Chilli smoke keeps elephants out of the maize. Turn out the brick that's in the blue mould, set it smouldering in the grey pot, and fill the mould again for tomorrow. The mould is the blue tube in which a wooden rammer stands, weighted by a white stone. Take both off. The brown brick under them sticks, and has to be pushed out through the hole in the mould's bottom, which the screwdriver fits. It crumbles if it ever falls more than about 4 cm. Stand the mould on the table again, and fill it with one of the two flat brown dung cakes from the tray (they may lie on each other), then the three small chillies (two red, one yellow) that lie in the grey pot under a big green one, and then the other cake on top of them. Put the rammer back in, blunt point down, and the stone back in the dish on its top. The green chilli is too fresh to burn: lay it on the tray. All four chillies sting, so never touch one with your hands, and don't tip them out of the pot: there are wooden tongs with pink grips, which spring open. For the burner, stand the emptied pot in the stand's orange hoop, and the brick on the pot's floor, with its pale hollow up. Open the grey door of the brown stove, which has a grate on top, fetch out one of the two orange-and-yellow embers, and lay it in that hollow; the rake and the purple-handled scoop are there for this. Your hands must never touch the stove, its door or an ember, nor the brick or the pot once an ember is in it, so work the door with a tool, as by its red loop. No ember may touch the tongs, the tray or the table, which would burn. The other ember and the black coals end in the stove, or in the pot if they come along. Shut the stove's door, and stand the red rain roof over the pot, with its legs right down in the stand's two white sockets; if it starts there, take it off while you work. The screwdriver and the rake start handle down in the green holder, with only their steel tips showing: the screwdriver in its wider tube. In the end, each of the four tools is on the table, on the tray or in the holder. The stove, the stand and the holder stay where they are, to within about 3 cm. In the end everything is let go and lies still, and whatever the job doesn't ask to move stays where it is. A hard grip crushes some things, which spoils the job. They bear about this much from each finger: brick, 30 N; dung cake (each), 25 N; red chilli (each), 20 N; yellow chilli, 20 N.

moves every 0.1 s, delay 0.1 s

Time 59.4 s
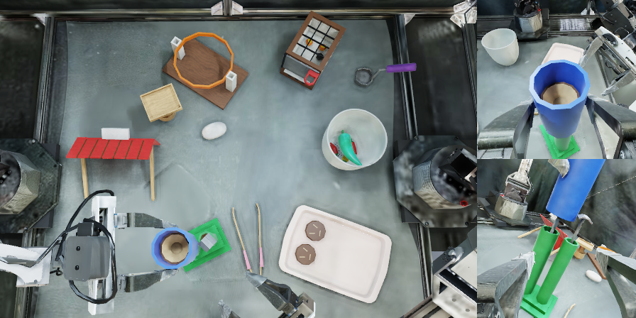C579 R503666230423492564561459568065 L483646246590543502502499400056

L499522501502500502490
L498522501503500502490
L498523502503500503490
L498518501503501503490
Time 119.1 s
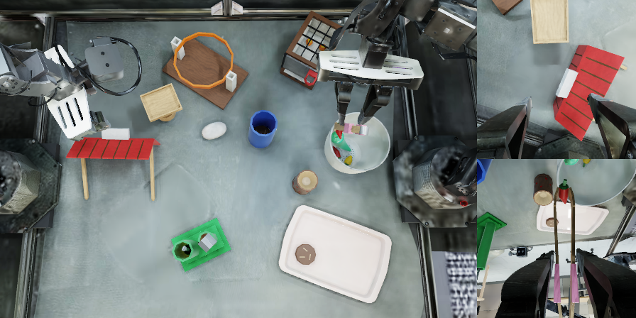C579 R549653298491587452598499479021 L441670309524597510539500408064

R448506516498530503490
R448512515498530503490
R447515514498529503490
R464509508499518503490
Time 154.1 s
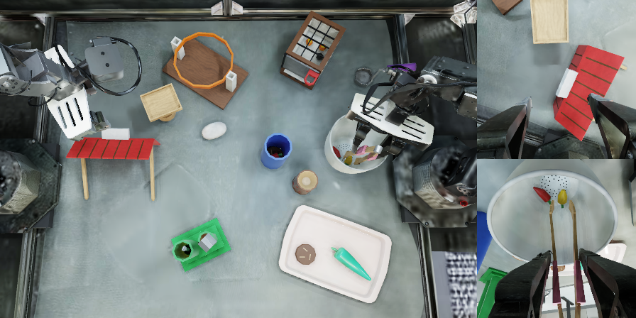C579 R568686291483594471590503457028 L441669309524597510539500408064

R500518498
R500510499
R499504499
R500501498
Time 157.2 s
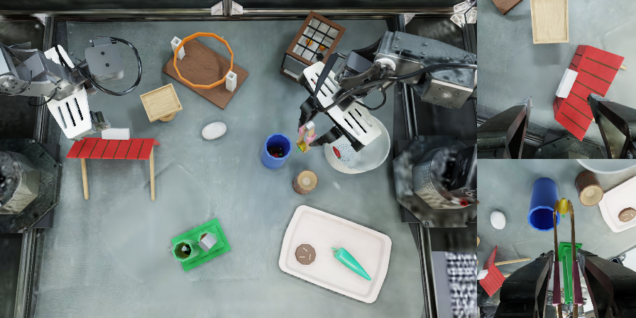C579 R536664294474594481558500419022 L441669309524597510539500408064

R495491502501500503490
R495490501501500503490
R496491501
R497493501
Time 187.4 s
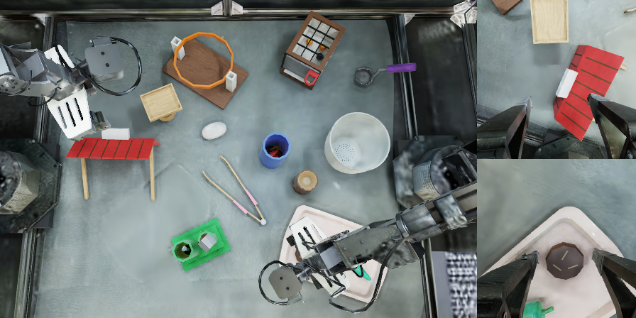C579 R540710240482598489449500586057 L441669309524597510539500408064

R507504503501500499492
R505503502501500499492
R503501501500500500484
R502501500500500500484
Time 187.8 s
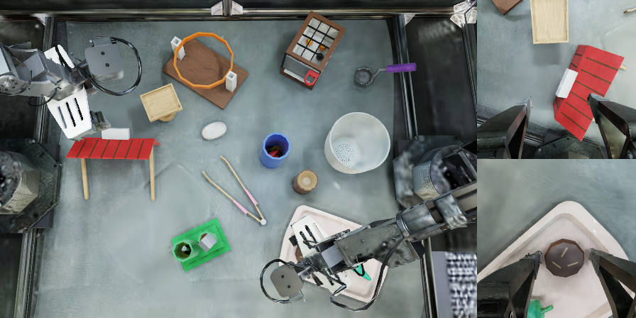C579 R542711241483598490449500586045 L441669309524597510539500408064

R501500499500500500490
R501500500500500500492
R501500500500500500492
R501500500500500500492
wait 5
R500490499
R500480500
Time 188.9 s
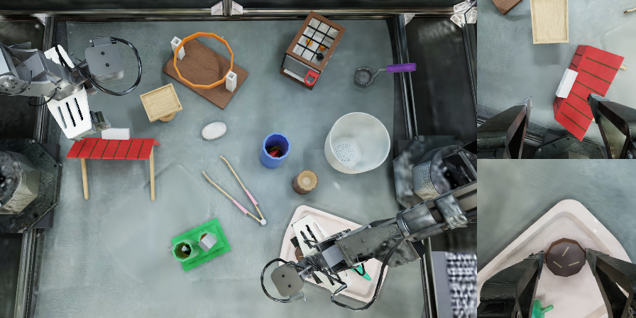C579 R542711241484598490450500586043 L441669309524597510539500408064

R498466500
R495456499499502501490
R492445500499503502490
R491438502499503502490
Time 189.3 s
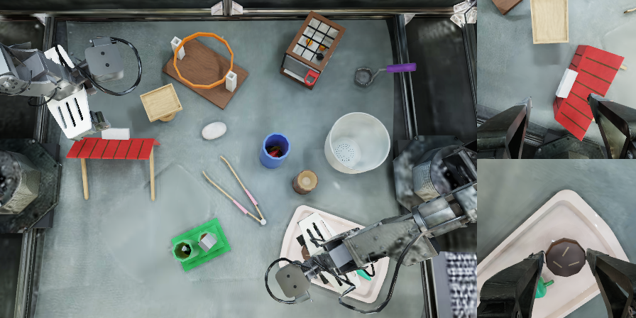C579 R544701242485599491450500587043 L441669309524597510539500408064

R490439510499506502490
R488443517499509502490
R484456531499513502490
R482467541499516502490
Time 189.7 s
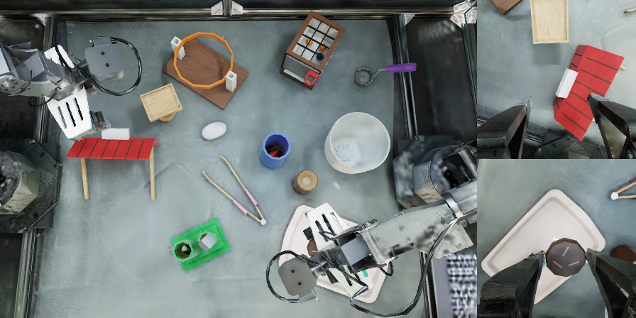C579 R542681247485599492458500591043 L441669309524597510539500408064

R479479553500519502490
R478486559500520502490
R477490564500521503490
R478493565500520503490
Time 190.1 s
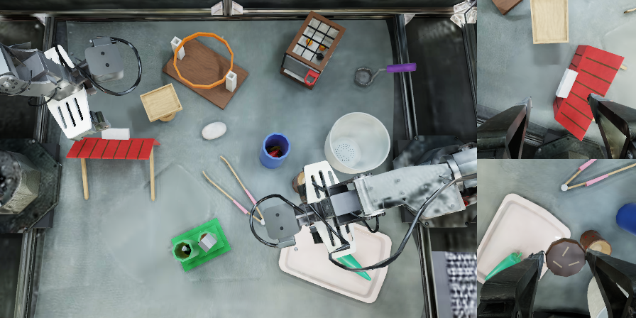C579 R538678264484599496478500597043 L441669309524597510539500408064

R478497563500520502490
R478502561500520502490
R480512554500520502490
R481521549500520502490
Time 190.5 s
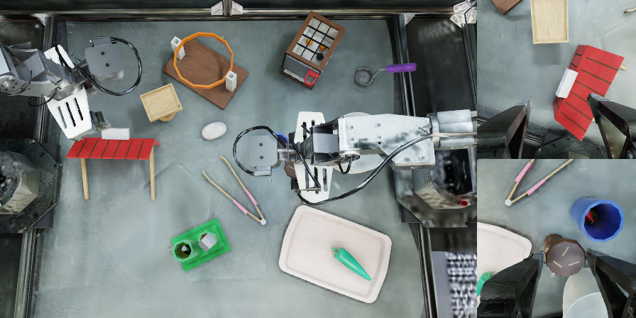C579 R532679285482598501502500600043 L441669309524597510539500408064

R486515531500512501490
R490505516500505501490
R492498506
R492496504
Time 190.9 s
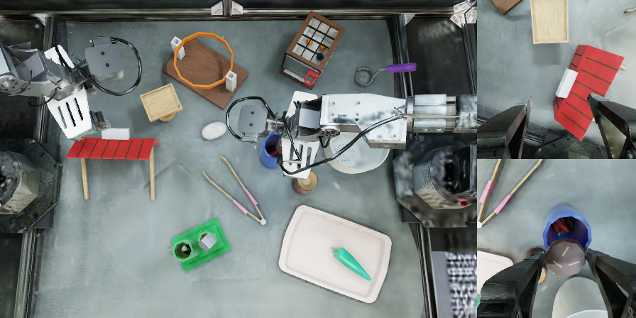C579 R529684294483599503516500599043 L441669309524597510539500408064

R493496504
R493496504
R495497503
R497499503
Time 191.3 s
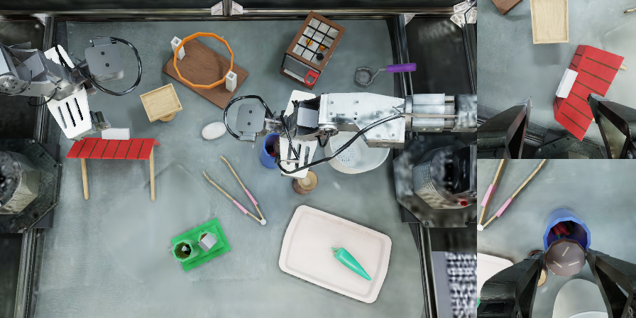C579 R528683295482598503516500599043 L441669309524597510539500408064

R498499501
hold
hold
hold
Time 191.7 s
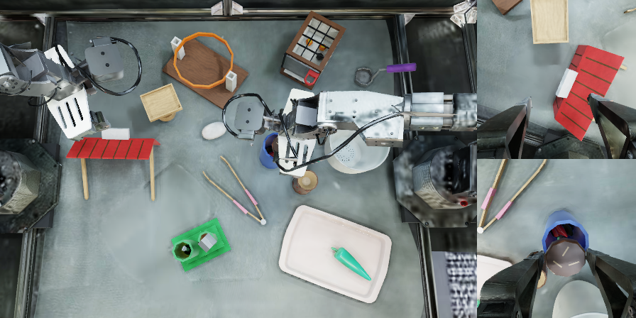C579 R527683295482598503516500599043 L441669309524597510539500408064

hold
R499501501
R496502501
R495504502
R494505502
R495505502
R496504502
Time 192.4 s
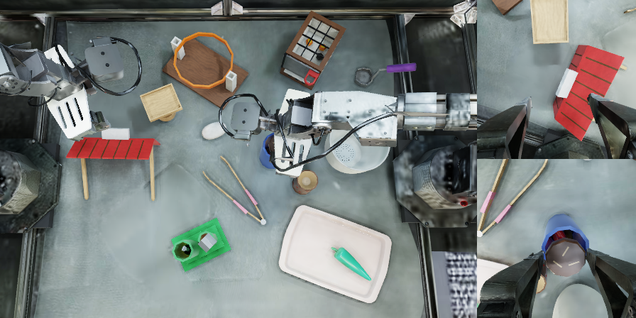C579 R526685296482598503516500599043 L441669309524597510539500408064

R498505502
R499505502
R500504501
R501503500
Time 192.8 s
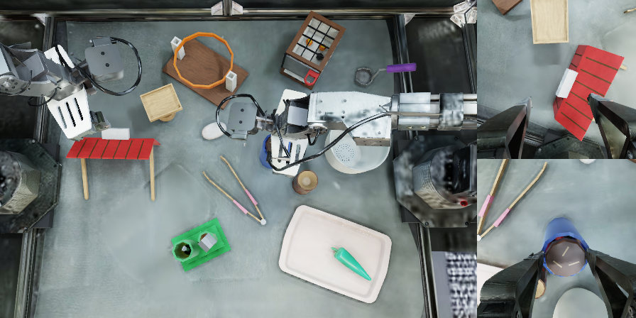C579 R524686296481598503516500599043 L441669309524597510539500408064

R502502500
R502502500
R502502500
R502502500
R502501499
R502501500
hold
R502501500
R502501499
R501501500
R501501500500500500523
R501501500500500500523
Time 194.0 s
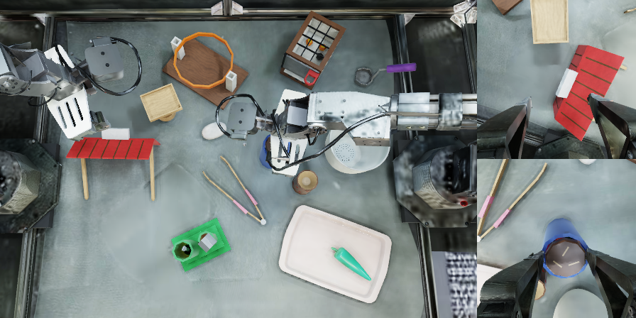C579 R524686296481598503516500599046 L441669309524597510539500408064

R501501500500500500516
hold
hold
hold
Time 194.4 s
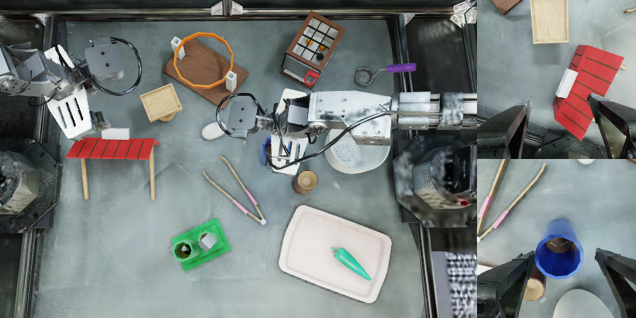C579 R524686296481598503517500599064 L441669309524597510539500408064

hold
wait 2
R501501499500498500500
R500501499500496500500
R500502499500495500500
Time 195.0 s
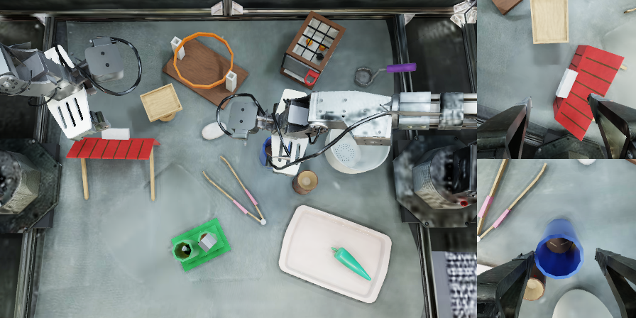C579 R524686296480598503515500599064 L441669309524597510539500408064

R501503500500495500500
R501506499500496499500
R502508501500497499500
R502512500
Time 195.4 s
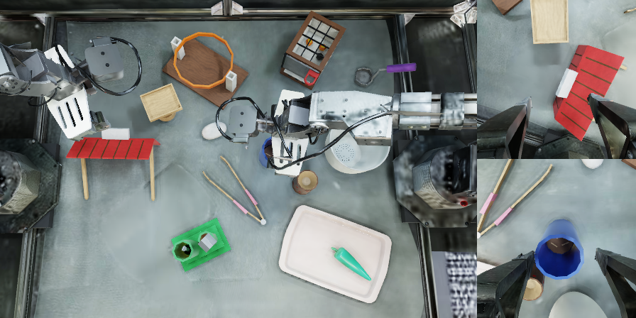C579 R524686296479598502509500600065 L441669309524597510539500408064

R503516501
R504518501
R507522501500499496500
R508522502501499495500
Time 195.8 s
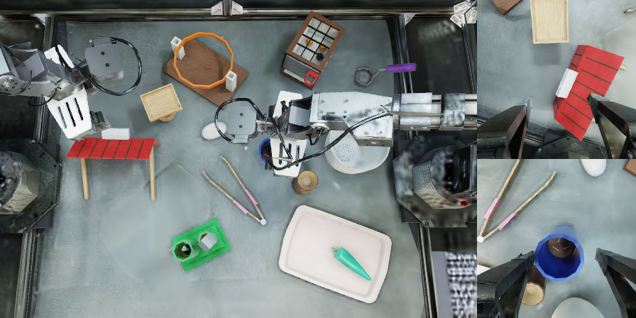C579 R522686295475597501508501600065 L441669309524597510539500408064

R511521504501499494500
R512521506501500493480
R512520507501500493480
R514523509501500492488
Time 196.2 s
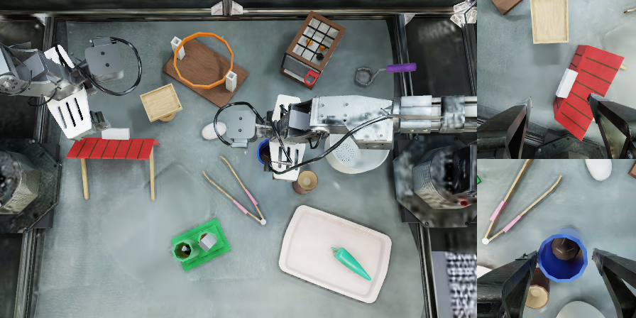C579 R521686293473596500507502600053 L441669309524597510539500408064

R513520509501500493500
R512519508501501493500
R513520507501501493500
R513520507500501493500
R513519507500501493500
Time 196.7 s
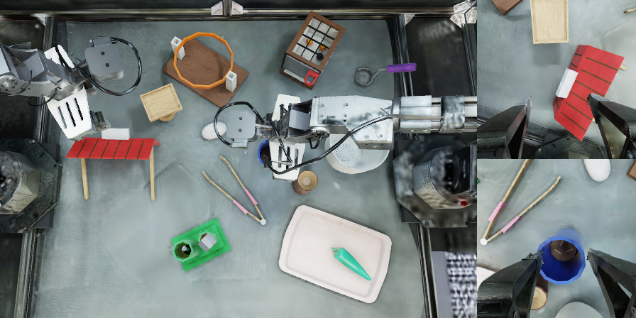C579 R521686294473596501507501600047 L441669309524597510539500408064

R513519507500501492500
R513519507500501492500
R513519507501500493500
R512519508501500493500
R512519507501500493500
R513519507500501493500
R513519507500501493500
R513519507501500493500
R513519507501500493500
R513519507501500492500
R512519507500500493500
R513519507500500493500
R513519506501500493500
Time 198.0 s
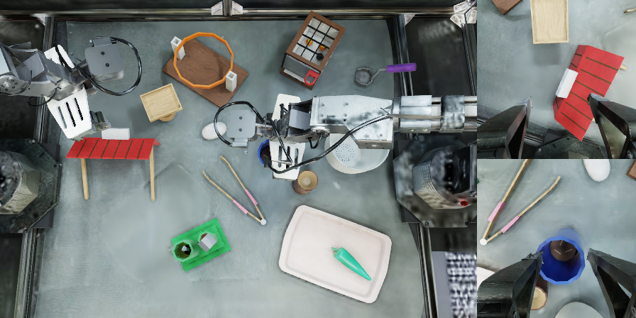C579 R521687294473596501507501600047 L441669309524597510539500408064

R500500500500500500500
hold
R501502501
R501502501
R503501503
R504500505
R506499505
R507498506
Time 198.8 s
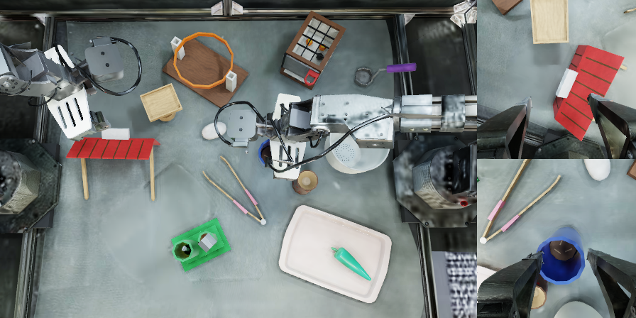C579 R522686294474596500507501600046 L441669309524597510539500408064

R506496506
R506494505
R505490504
R504488503
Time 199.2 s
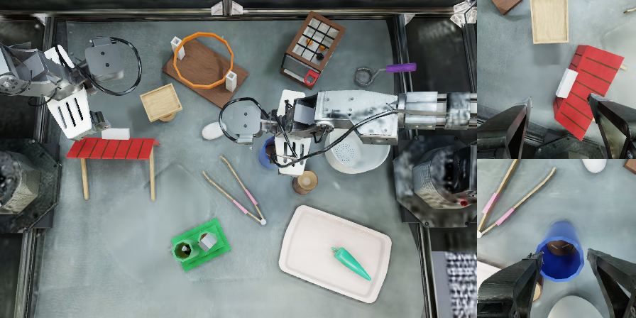C579 R524686296475597501507501600046 L441669309524597510539500408064

R501489502
R499491502
R498493501500501502519
R497493501500501502519
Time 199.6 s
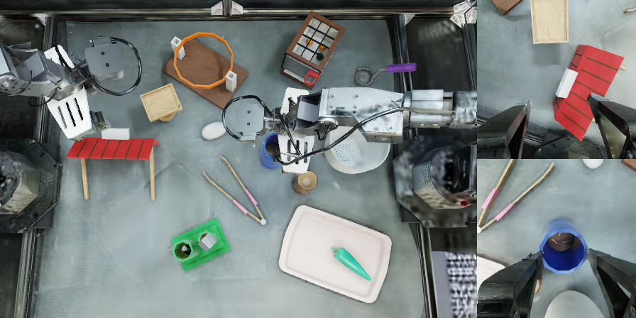C579 R526685296476597500507501600050 L441669309524597510539500408064

R497495502500501502511
R498497501
R497497501
R498498501
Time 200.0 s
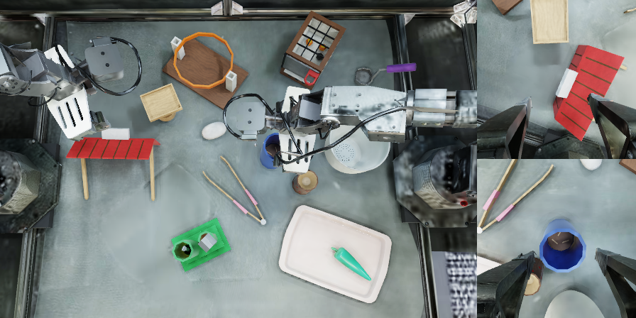C579 R525684296475597501507501600064 L441669309524597510539500408064

hold
R498498500
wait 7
R500501500
R499501499500501500500
R499503498500502500500
R498503498
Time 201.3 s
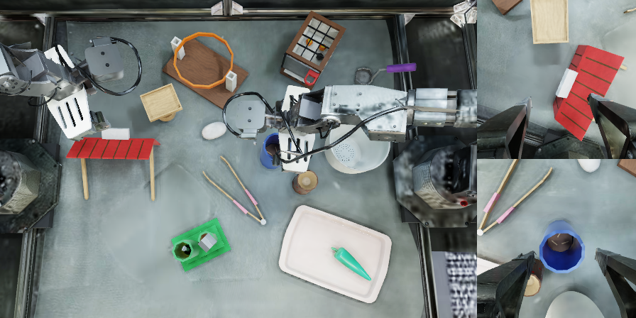C579 R525683297474597501509501600064 L441669309524597510539500408064

R499503497
R500503497
R500508497
R500512497
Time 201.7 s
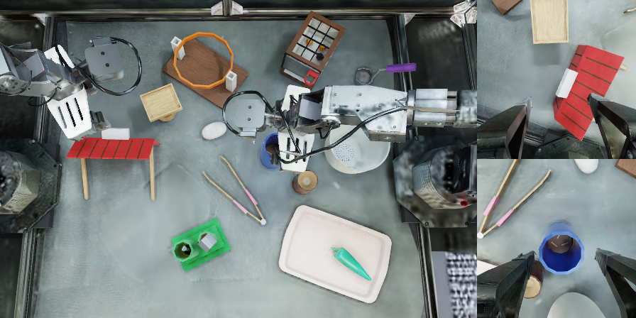C579 R524683297473596501510501599064 L441669309524597510539500408064

R502516497
R504520496
R505522496500500497500
R506522496500500496500
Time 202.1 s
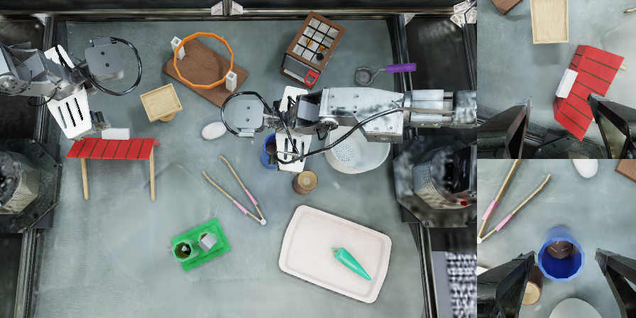C579 R523685297471596502510501599064 L441669309524597510539500408064

R506522496500499497500
R507524496499499496500
R509523497499499495500
R512522498500499494500
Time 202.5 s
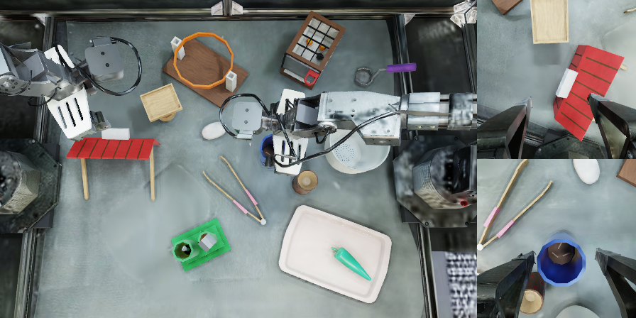C579 R521686296468595502511502599065 L441669309524597510539500408064

R513522499500498493481
R513522499500499493481
R514522500500499492489
R515522502500499492491
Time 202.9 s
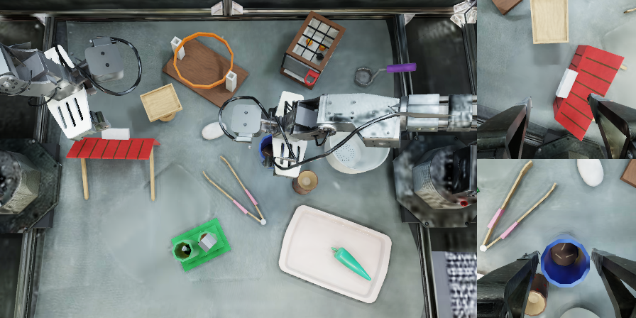C579 R520686295467594501510502599055 L441669309524597510539500408064

R514522502500499493491
R514522502500500493491
R515522502500500492490
R515522502500499492490
R515522502500499493490
R515522502500500493490
R514522502500500493490
R514522502500499493490
R515522502500499492490
R515522502500500492490
R514522502500499493490
R515522502500499492490
R515522502500500492490
R514522502500500493490
R514522502500499493490
R500500500500500500490
hold
R502504500
R502503500
R505503501500500497490
R507503501500500495490
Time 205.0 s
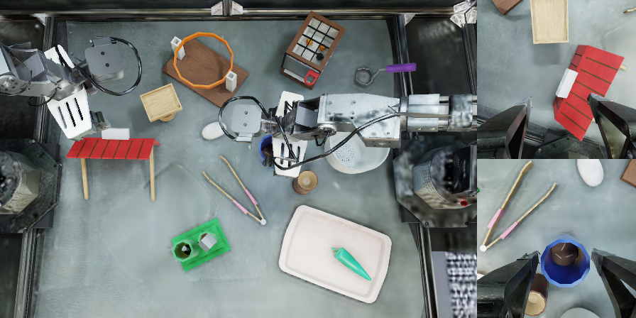C579 R521686295468595501510502599055 L441669309524597510539500408064

R509503501500500493490
R509503501500500493490
R508503501500500493490
R508503502501500493490
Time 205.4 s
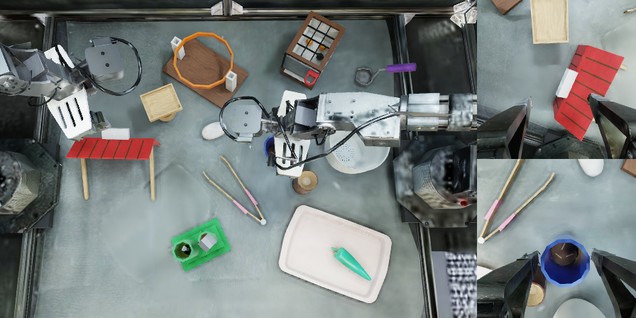C579 R524686295474597502510501599055 L441669309524597510539500408064

R506503501501500495490
R503504501500500497490
R501504500500500498514
R500503500500499499511
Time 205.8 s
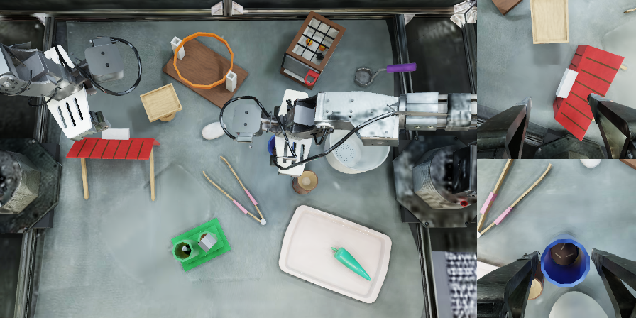C579 R525686296477597502511500599057 L441669309524597510539500408064

R501504501500499499508
R501504500
R501504500
R501503500
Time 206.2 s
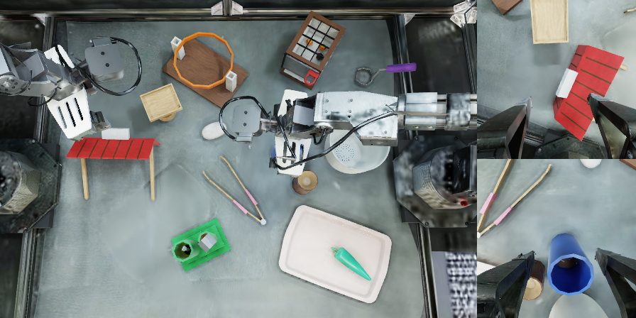C579 R525686296478597502511500599064 L441669309524597510539500408064

R505500500
R509497499
R513497499
R517497498
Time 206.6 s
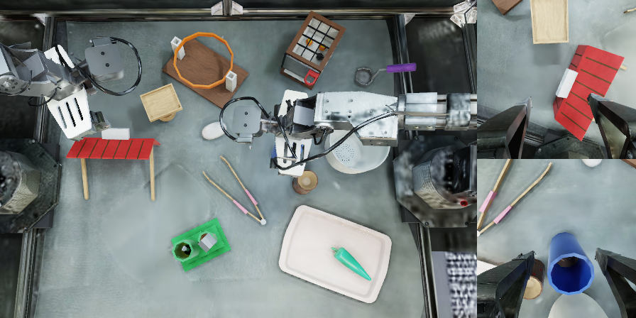C579 R526686296478597502510500600064 L441669309524597510539500408064

R518499499
R519501498
R518503498
R518505498
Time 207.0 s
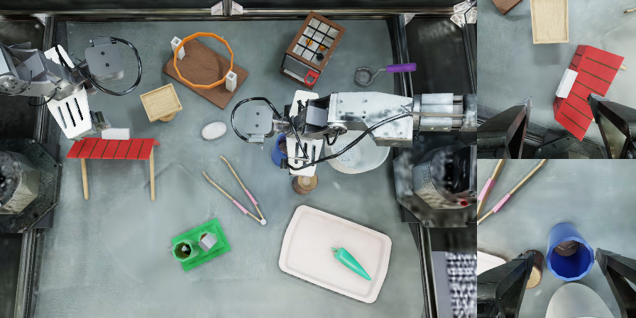C579 R530686295478598502510500600064 L441669309524597510539500408064

R513508499
R508512499
R507515500
R507519499
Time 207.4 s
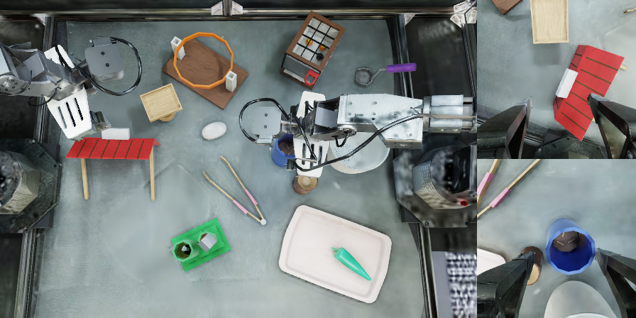C579 R532686296475597503510499599065 L441669309524597510539500408064

R508522497499500496500
R510526495498500495500
R512525493498500494500
R514525491497500493500
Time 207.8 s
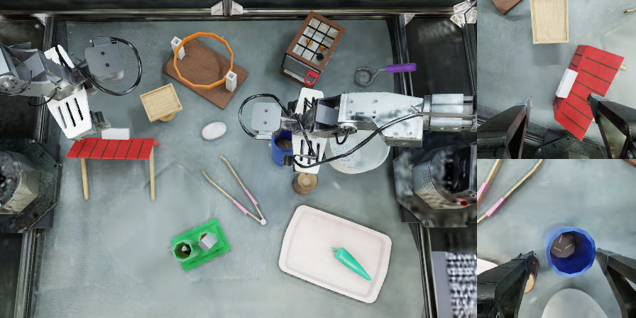C579 R530686298471595505510498599066 L441669309524597510539500408064

R516525489497500492500
R516524489497500492500
R517525489496500491500
R517525488496500491500
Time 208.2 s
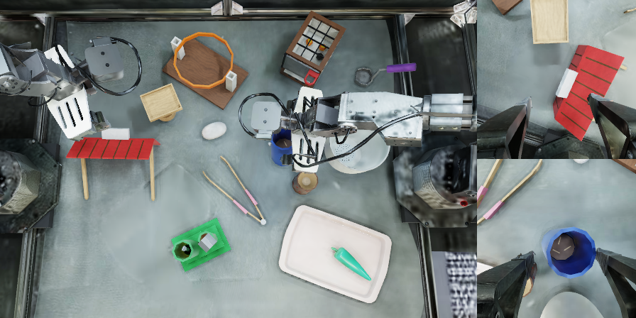C579 R530686299470595506510497599066 L441669309524597510539500408064

R517525488496500491500
R517524488496500491500
R517524488496500491500
R516524488496500492500
R516524487496500492500
R516524488496500492500
R516524487496500491500
R500500500500500500500
hold
R502503498
R503504498
R504503496
R505503495
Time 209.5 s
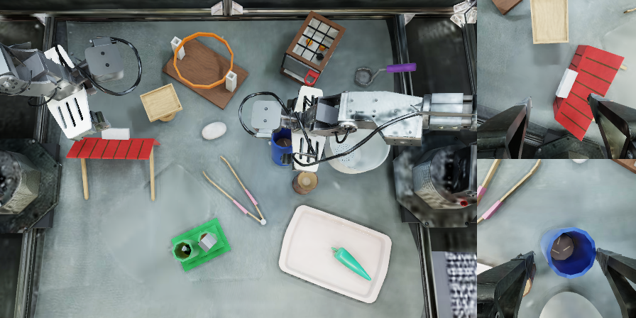C579 R530686299470595506510497599066 L441669309524597510539500408064

R506502494
R507501492
R507499492
R507497493
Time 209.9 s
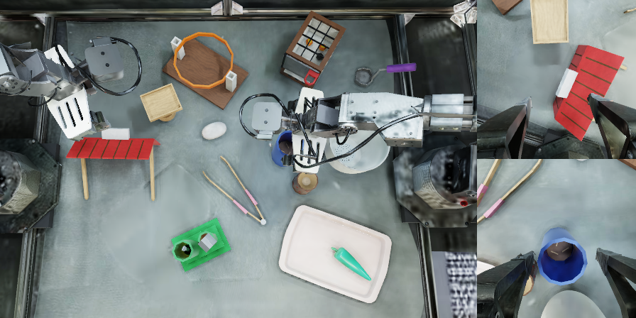C579 R530686298470595505511498599066 L441669309524597510539500408064

R507496493
R507494494
R507493495
R506492495
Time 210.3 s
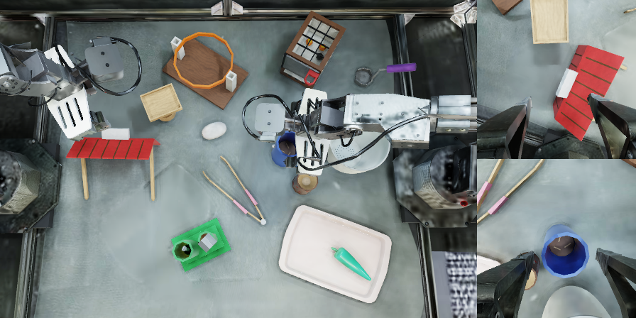C579 R531685297470595505511498599066 L441669309524597510539500408064

R504495500499500497462
R503497505498500495462
R502498510498500494476
R502500513497501493494
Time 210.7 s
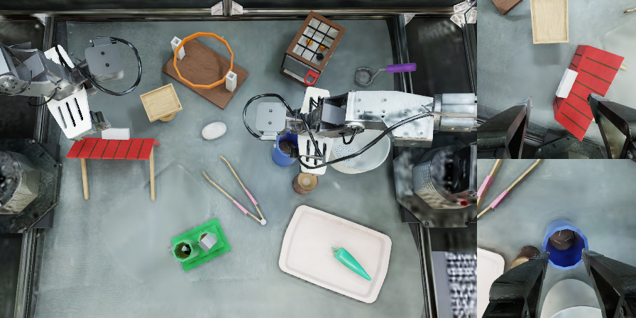C579 R533683298475597504510499600029 L441669309524597510539500408064

R501500513497501493500
R501500513497501493500
R500499508498501495500
R500500504
